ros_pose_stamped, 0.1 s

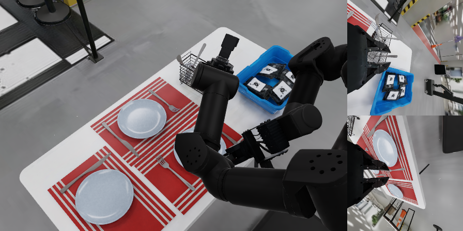R 312 179 141, 48 45 -76, -2 87 50, 23. L 558 -159 196, 41 -71 -58, -91 -39 -15, 36. Camera 38 577 1059, 44 -40 -80, -68 -73 -1
right_pose: {position: {x: 0.3121, y: 0.1787, z: 0.1414}, orientation: {x: 0.053, y: 0.935, z: 0.253, w: 0.241}}
right_gripper: {position: 0.0235}
left_pose: {position: {x: 0.5584, y: -0.1593, z: 0.1961}, orientation: {x: 0.724, y: -0.516, z: 0.417, w: 0.192}}
left_gripper: {position: 0.0362}

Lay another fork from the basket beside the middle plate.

right_pose: {position: {x: 0.3121, y: 0.1788, z: 0.1415}, orientation: {x: 0.053, y: 0.935, z: 0.254, w: 0.241}}
right_gripper: {position: 0.0247}
left_pose: {position: {x: 0.5657, y: -0.1649, z: 0.1892}, orientation: {x: 0.724, y: -0.515, z: 0.417, w: 0.191}}
left_gripper: {position: 0.0357}
